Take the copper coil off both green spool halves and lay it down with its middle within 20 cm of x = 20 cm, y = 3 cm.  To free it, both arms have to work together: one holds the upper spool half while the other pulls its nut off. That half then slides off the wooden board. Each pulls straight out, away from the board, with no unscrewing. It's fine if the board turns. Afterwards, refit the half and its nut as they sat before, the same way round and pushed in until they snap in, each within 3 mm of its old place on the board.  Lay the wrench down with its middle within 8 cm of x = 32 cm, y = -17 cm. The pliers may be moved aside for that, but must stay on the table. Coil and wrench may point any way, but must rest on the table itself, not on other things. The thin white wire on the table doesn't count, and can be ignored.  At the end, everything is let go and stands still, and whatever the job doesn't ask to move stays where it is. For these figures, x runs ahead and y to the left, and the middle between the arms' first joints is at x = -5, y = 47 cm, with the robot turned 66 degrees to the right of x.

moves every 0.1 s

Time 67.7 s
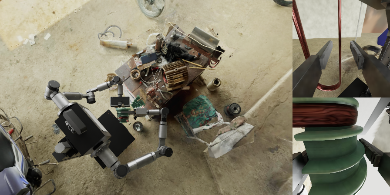C576 R455824300400492497508400499060e530822233 L448862293502503400400495498031e382866349

L501501497
L500501497
L500501498
L501501498
L501500497
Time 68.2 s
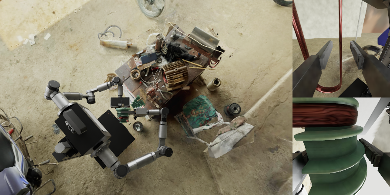C576 R455824300400492497508400499060e530822233 L449862292502503400400495498031e382866348

hold
L500500499500499500495
L500501498500499500495
L500501498
L500500498
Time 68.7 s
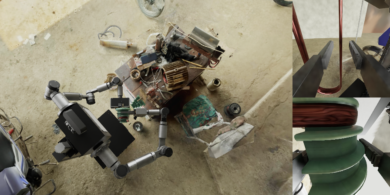C576 R455824300400492497508400499060e530822233 L449863291503503400400495497028e381866347

L500500497
L500500497
L500500499500500500495
L500500500500500500495
hold
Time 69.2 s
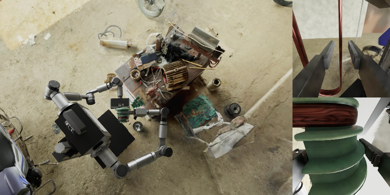C576 R455824300400492497508400499060e530822233 L449863290503503400400495497024e381867347

hold
hold
hold
L500500500500500500477
L500500500500500500477
L500500500500500500487
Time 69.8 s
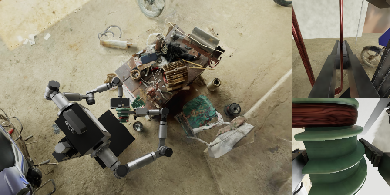C576 R455824300400492497508400499060e530822233 L449863290503503400400495497004e381867347

hold
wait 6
R500506500
R500512500
R500511500
R500507505
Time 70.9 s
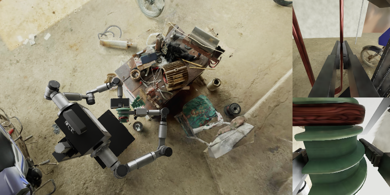C576 R456827301400492498508400499060e530823234 L449863290503504400400494497004e381867347

R500504510
R499502512
R499500513
R499500514
R499499514
